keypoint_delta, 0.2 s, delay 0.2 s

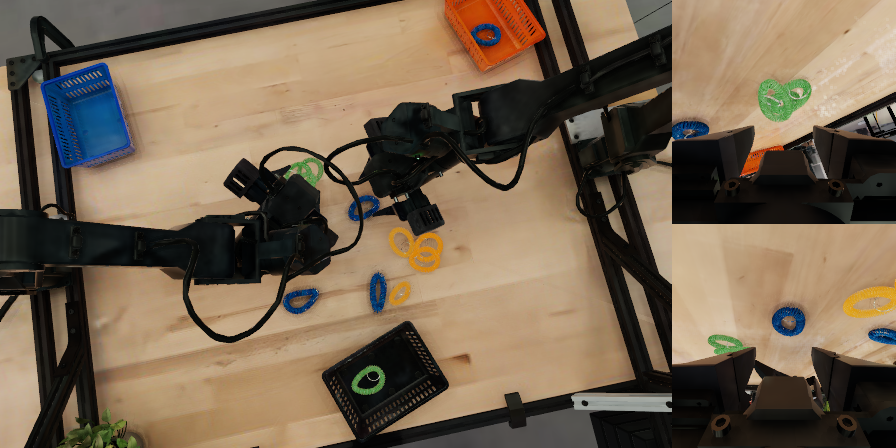R 52 663 150, -58 78 -25, 40 0 -92, 53. L -63 666 169, 32 62 72, -75 -30 59, 54. Camera 714, -1 99 16, 100 1 0

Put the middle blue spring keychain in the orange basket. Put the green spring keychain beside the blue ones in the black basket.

R495505494497499502501499494 L500500500497499503503501497
